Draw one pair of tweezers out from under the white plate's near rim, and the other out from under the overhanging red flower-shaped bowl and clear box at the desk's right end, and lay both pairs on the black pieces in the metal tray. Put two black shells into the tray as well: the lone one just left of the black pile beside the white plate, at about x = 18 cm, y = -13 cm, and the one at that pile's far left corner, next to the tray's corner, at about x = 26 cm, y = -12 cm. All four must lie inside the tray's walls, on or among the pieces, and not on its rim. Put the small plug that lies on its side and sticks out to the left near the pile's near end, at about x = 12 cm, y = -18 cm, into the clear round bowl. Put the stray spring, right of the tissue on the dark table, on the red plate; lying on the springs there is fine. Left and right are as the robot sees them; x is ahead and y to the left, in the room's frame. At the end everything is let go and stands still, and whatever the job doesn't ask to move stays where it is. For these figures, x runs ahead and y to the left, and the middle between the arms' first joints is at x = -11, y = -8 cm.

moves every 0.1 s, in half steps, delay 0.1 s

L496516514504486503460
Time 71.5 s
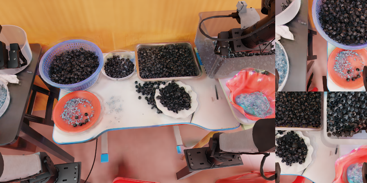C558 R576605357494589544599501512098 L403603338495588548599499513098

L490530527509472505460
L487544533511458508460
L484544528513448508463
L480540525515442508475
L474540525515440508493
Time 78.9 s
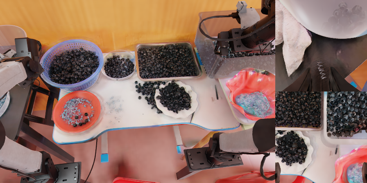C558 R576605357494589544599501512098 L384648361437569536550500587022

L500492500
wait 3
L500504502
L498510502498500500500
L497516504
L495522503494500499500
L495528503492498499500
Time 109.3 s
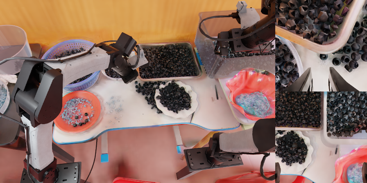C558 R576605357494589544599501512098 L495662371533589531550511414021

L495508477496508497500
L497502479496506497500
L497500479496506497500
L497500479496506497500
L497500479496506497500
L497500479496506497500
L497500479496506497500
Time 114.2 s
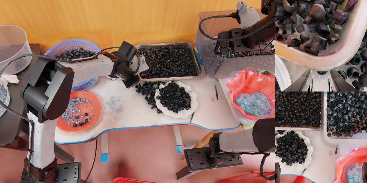C558 R576605357494589544599501512098 L498672372536588530547511413021

L497552495491500507500
L497550495491500507500
L495550493491500507500
L495550491491498507500
L493550491489498508500
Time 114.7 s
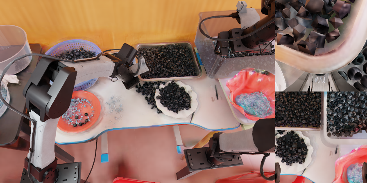C558 R576605357494589544599501512098 L497675372535589529547510412021

L492556489489498508500
L492558489488500510500
L500500500500500500500
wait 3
L500504500500500500495
L500504500500500500495
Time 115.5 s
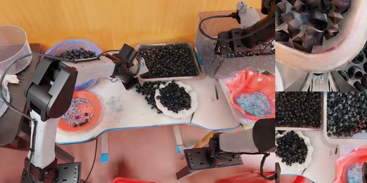C558 R576605357494589544599501512098 L497676371534590528547509412020

L500504500500500500491
L498502500500500500492
L498502500500500502494
L498502500500500502495
L500502500500500502495
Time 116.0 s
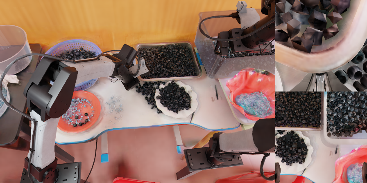C558 R576605357494589544599501512098 L497676371535590527547509412012

L500502500500500502505
hold
hold
hold
L488482496
L479462491
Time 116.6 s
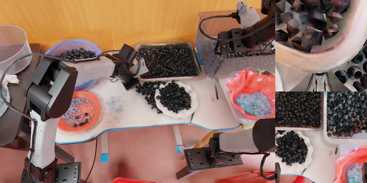C558 R576605357494589544599501512098 L497676371534590527547509412012

L471436490
L469416492
L490398501505498497500
L515386510505500495500
L554406530510496487500
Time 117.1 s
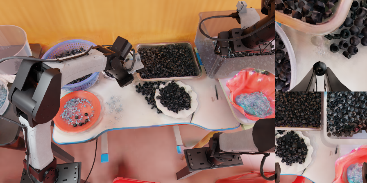C558 R576605357494589544599501512098 L491664367531592524547507412012

L583426542513490480500
L592458535507486479500
L572490520502488486500
L572514520498486486500
L579518527500484484500
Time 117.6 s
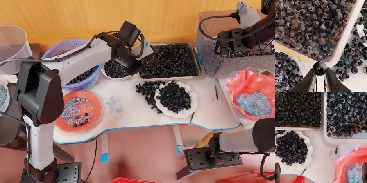C558 R576605357494589544599501512098 L502650373539586532551508415012

L594514536503480480500
L574514523500484486500
L571520524500482486500
L576524535502482486500
L585528538502480484500
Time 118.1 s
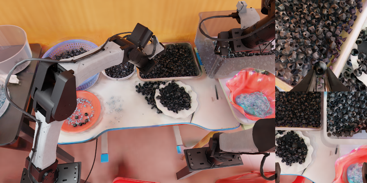C558 R576605357494589544599501512098 L516651378546581537558504419012

L574546531500484488500
L559554527499486492500
L543552526499488496500
L537546525501490496500
L531534521503492496500
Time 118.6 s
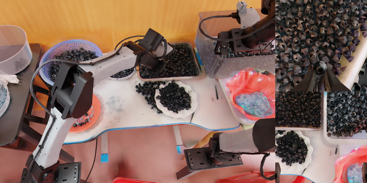C558 R576605357494589544599501512098 L527658383549578540563500423012

L528530514502494498500
L525530512
L525530512
L523534511
L523534511
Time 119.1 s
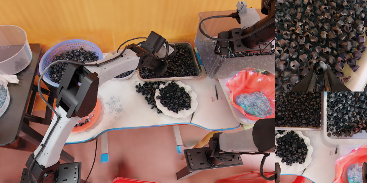C558 R576605357494589544599501512098 L530661385549577541565499424012

L523532511
L521528509
L519522507
L517518506
L517518506
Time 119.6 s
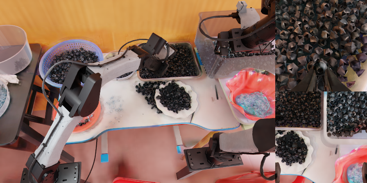C558 R576605357494589544599501512098 L531664386549577541565499424012

L517518506
L517518506
L518518505
L518518505
L516518504
L516518504
L516518504
L516518504
L516518504
L516518504
L512518502
L508512503
L503502505
L501496506
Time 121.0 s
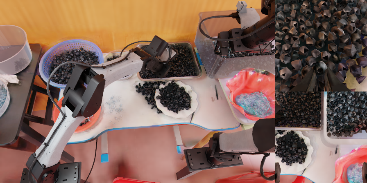C558 R576605357494589544599501512098 L533667386548577541565500424012

L501496504
hold
hold
hold
hold
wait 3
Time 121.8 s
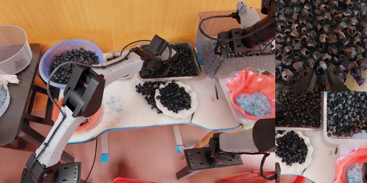C558 R576605357494589544599501512098 L533666386548577542566500425012

hold
hold
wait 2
L500500500500500500514
L500500500500500500512
L500500500500500500506
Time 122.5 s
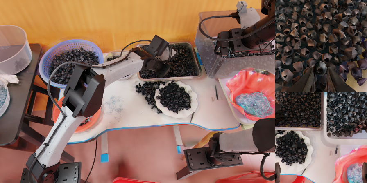C558 R576605357494589544599501512098 L533666386548577542566500425021

hold
hold
hold
L495476495
L489452490
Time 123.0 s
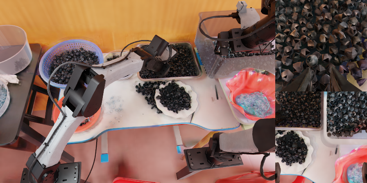C558 R576605357494589544599501512098 L533666386548577542566500425024

L475424462
L463396436500498500500
L459398415502496498500
L466418410502496498500
L465458408
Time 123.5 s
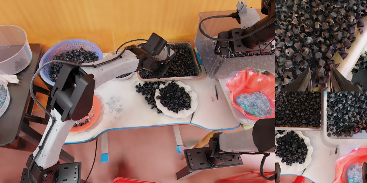C558 R576605357494589544599501512098 L528657377546579541566500425024

L468488429
L463496430495494503495
L462488426497494504495
L460478413500494502500
L469470433
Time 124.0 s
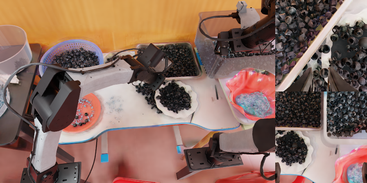C558 R576605357494589544599501512098 L522658362543581539568500426020

L467474435500494500500
L462484428498492502500
L456490415497492504500
L465488430
L465492434500494500500
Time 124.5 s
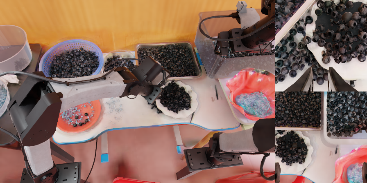C558 R576605357494589544599501512098 L518657347540583539569500428020

L461502432500492502500
L457510419497494504500
L473522448
L485530478
L488538496
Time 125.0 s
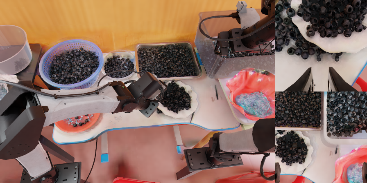C558 R576605357494589544599501512098 L515660335539583539570500429020

L486546496497496504500
L483546492495498507500
L481546491495498507500
L485538494497498506500
L485538494497498506500
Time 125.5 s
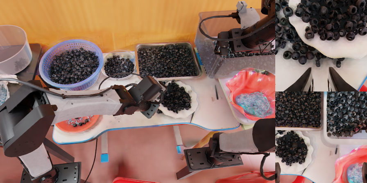C558 R576605357494589544599501512098 L516664337541582541571499430020

L483540494497498508500
L483538494497500508500
L483536494497500508500
L483534494497500508500
L481528491497500508500
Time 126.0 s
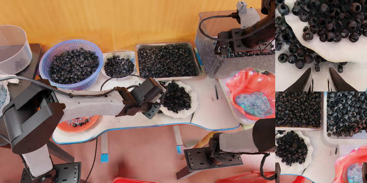C558 R576605357494589544599501512098 L517667337540582541572500430020

L479524491497500506500
L481518491
L479518491497500506500
L479518491497500506500
L479518491497500506500
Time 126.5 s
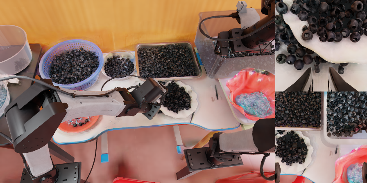C558 R576605357494589544599501512098 L517668338540582541572500430020

L479518491497500506500
L479518491497500506500
L479518491497500506500
L483512494
L490504497
L496498499
L498496500
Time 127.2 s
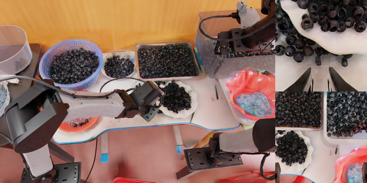C558 R576605357494589544599501512098 L515671336538584539572500430020

L500494500
L500494500
L500494500
L500494500
L500494500
L500494500
L500494500
L500494500
L500494500
L500494500
L500494500
L500494500
L501498506
L505502511503498496500
L506504515
L508508515503498496500
L506516515
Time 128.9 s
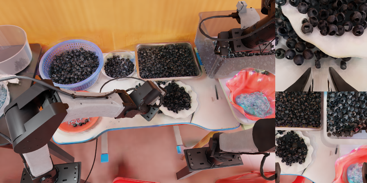C558 R576605357494589544599501512098 L516670337540582540571500430020

L504522517500496498500
L501530518
L496540512497496504500
L493548505495498507500
L492546501493498509500
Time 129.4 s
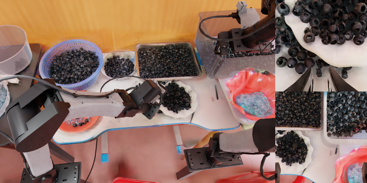C558 R576605357494589544599501512098 L517670339542580543572499431020

L490548501493498509500
L490546501493498509500
L488546498493498509500
L488546498492498511500
L484546496492498511500
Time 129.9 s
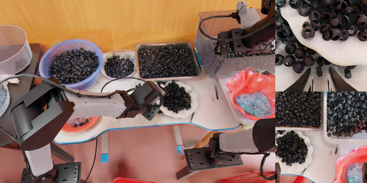C558 R576605357494589544599501512098 L517673339540582541572500431020

L486546496492498511500
L486544496492498511500
L484548496490498511500
L486544496492498511500
L486544496492498511500
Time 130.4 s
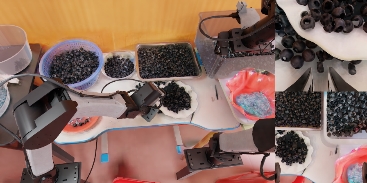C558 R576605357494589544599501512098 L516676338538584540572501431020

L486546496490498511500
L500500500500500500500
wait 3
L498502500500500500495
L498502500500500500495
L498504500500500500491
L500502500498500500492
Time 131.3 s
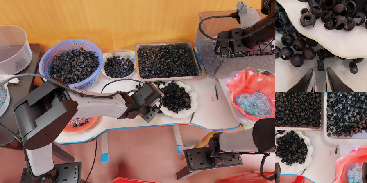C558 R576605357494589544599501512098 L515676338537584540572501431013

L500502500498500500495
L500502500498500500495
L500502500498500500495
L500502500498500500495
L500502500498500500505
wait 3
L497480495
L493458493
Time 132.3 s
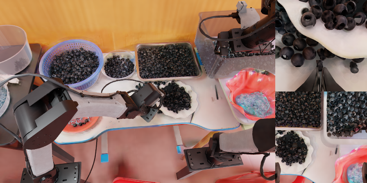C558 R576605357494589544599501512098 L515676337536584539572501431006

L488422496500498498500
L493390505503496494500
L484380538505484495500
L476384567503472494500
L466420584500462498500
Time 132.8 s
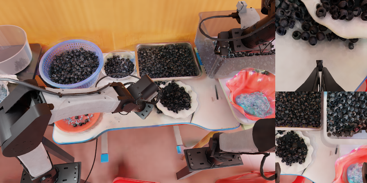C558 R576605357494589544599501512098 L508664336529589536574503433006

L463446588500460502500
L474466571502466502500
L472484573499466506500
L463496574497464510500
L470496570499466508500
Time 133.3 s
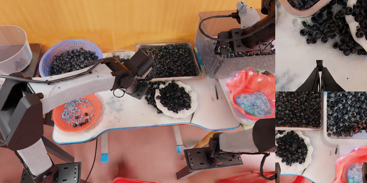C558 R576605357494589544599501512098 L499654349517591538587504450006

L469490574499464508500
L465488576497464510500
L470490572499468506500
L465494576501466508500
L463494576499464510500
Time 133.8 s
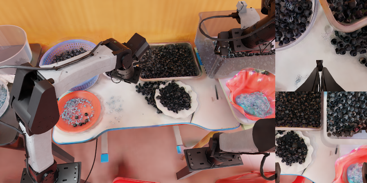C558 R576605357494589544599501512098 L491651361503594535595508469006

L470496570501468508500
L463500576501466508500
L459502577498464512500
L463506574501466510500
L466534570503470508500
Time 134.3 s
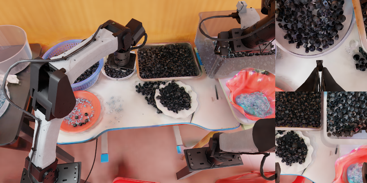C558 R576605357494589544599501512098 L482648373490595529598514487006

L469554560503476507500
L475556547501482506500
L481560538501488506500
L491554533506492503500
L492554525506494503500
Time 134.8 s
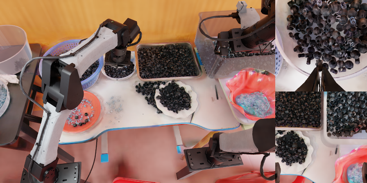C558 R576605357494589544599501512098 L477656382485595527599517498006

L486560510499496506500
L487548506497496508500
L489542508499496506500
L491540509499498506500
L489546507499498506500
